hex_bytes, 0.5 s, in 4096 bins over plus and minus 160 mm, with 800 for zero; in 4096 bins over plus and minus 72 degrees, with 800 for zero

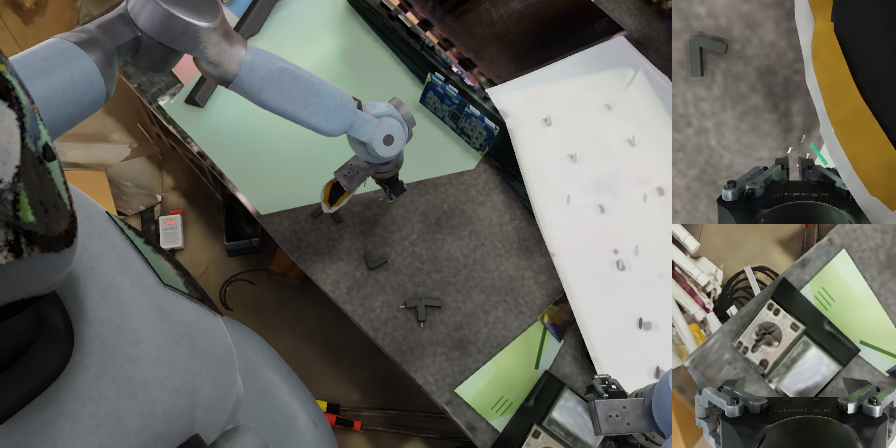R 398 959 82, 0 100 0, -4 0 100, 103. L 113 1074 553, 17 98 13, -58 -1 81, 11. Camera 1100, 0 91 41, 100 0 0

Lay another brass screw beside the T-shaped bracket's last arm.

8008008008008008000008017FD80C8008017FBE78
